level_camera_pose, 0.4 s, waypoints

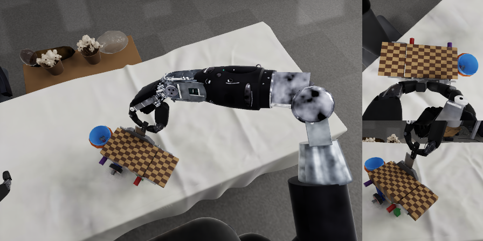R -90 545 254, -27 89 -38, -90 -10 42, 12, tips 27 24 141, 16 59 139, 2 26 75, -14 30 76, -32 34 79. L -491 631 172, -19 60 78, -28 -79 54, 35, tips -16 19 141, -5 77 137, 6 33 70, 22 35 69, 39 39 70. Camera 764, 1 89 45, 100 -1 0
R477636313473589462410490542012t500500500i500500500m500500500r500500500l500500500 L377658293481560578472421554035t500500500i500500500m500500500r500500500l500500500

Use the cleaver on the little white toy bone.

R474636315487588455409507541000 L377658293481560578472421555040
